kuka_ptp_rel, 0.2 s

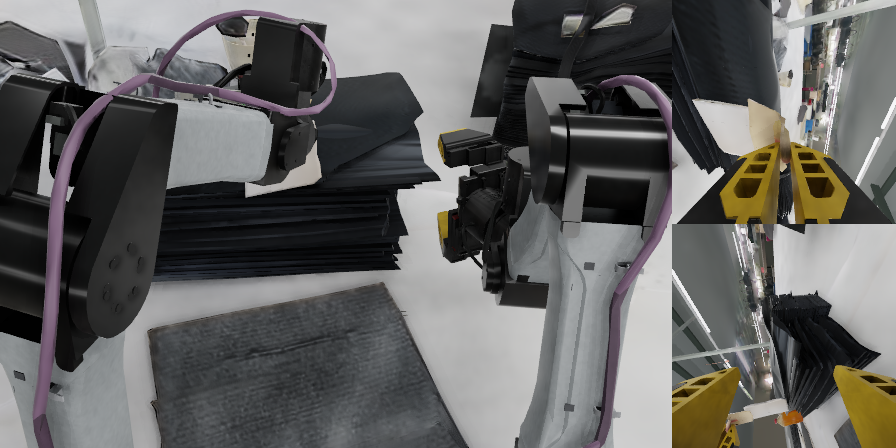R joints -12 115 39 63 -27 85, 469 -197 174, 94 25 -21, -20 -4 -98, 94. L joints -27 98 66 7 -27 -101, 479 17 299, 93 4 -37, 37 0 93, 8. Camera -257 32 742, 76 -9 -65, -12 -99 1

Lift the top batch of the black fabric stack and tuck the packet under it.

L: PTP_REL {A1 -0.02, A2 0.16, A3 0.18, A4 -0.34, A5 0.00, A6 -0.17}
L: GRIP(0.0)
